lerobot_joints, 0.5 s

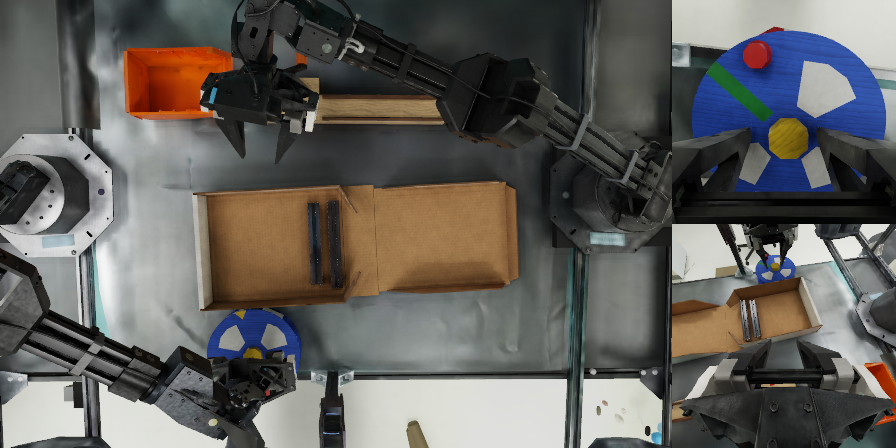R joints -22 61 -69 50 104 -91, 60 104 149, -75 13 -65, 18 98 0, 44. L joints -39 22 6 1 62 43, -274 130 62, -1 -1 -100, -11 99 -1, 49. Camera -22 5 864, -3 -1 -100, 0 -100 1
{"right_j1.pos": -21.8, "right_j2.pos": 61.3, "right_j3.pos": -69.4, "right_j4.pos": 50.1, "right_j5.pos": 103.9, "right_j6.pos": -91.0, "right_grip.pos": 82, "left_j1.pos": -39.3, "left_j2.pos": 21.6, "left_j3.pos": 5.9, "left_j4.pos": 1.3, "left_j5.pos": 61.7, "left_j6.pos": 42.9, "left_grip.pos": 92}

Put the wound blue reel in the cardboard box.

{"right_j1.pos": -21.8, "right_j2.pos": 61.3, "right_j3.pos": -69.4, "right_j4.pos": 50.1, "right_j5.pos": 103.9, "right_j6.pos": -91.0, "right_grip.pos": 83, "left_j1.pos": -39.3, "left_j2.pos": 21.8, "left_j3.pos": 6.5, "left_j4.pos": 1.5, "left_j5.pos": 61.7, "left_j6.pos": 42.9, "left_grip.pos": 94}
